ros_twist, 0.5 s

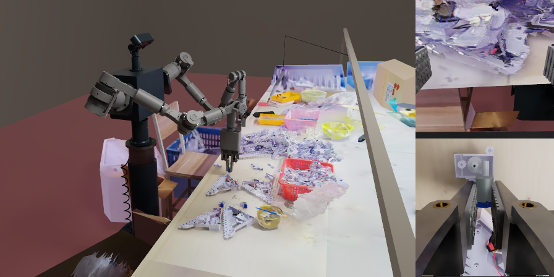R 436 18 48, 0 0 -100, 100 -4 0, 11. L 381 436 113, 2 2 -100, -1 -100 -2, 81. Camera 932 -1679 848, -32 88 -34, 94 34 0

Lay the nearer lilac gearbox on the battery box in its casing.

right_twist: {linear: {x: 0.023, y: -0.047, z: 0.041}, angular: {x: 0.01, y: 0.00, z: 0.26}}
right_gripper: {position: 0.006}
left_twist: {linear: {x: 0.000, y: 0.000, z: 0.000}, angular: {x: 0.00, y: 0.00, z: 0.00}}
left_gripper: {position: 0.081}
